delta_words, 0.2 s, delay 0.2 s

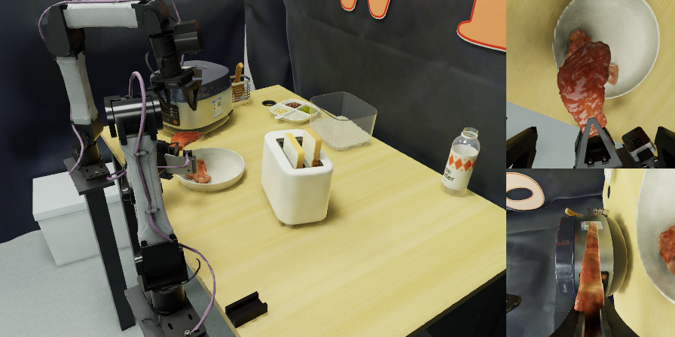R -215 570 1000, 35 7 93, 0 100 -8, 8. L -200 471 1057, 17 99 -2, 88 -16 -45, 83. Camera 697, 0 54 84, 100 0 0

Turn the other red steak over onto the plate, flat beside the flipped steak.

R left 1 up 19 away 3 tipaway 4 close 6 L left 10 up 6 near 3 cw 2 tipright 2 open 1
